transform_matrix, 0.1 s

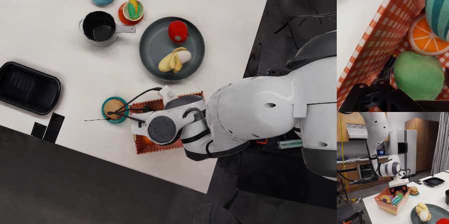R 527 99 35, 9 -10 -99, -80 58 -13, 74. Camera 479 133 1041, 1 -7 -100, -98 -18 0
matrix: -0.591 -0.802 0.089 0.527 -0.806 0.584 -0.097 0.099 0.026 -0.129 -0.991 0.035; gripper: 0.074

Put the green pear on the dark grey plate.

matrix: -0.591 -0.801 0.092 0.528 -0.806 0.584 -0.095 0.099 0.023 -0.130 -0.991 0.034
